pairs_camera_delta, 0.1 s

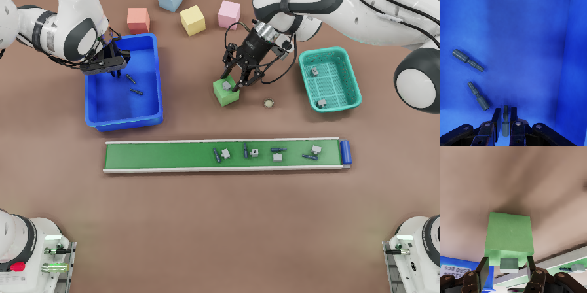R 30 -194 1093, -54 66 53, 63 73 -27, 49. L -336 -241 1161, 1 34 94, -98 20 -6, 13. Camera 1038, -2 -34 -94

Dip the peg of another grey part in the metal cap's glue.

R: position x=+0 y=+4 z=-2 rotation rx=-0.4 ry=+0.4 rz=+1.0 grip=-40 | L: position x=+1 y=+4 z=+12 rotation rx=+0.0 ry=+0.1 rz=-0.4 grip=+1
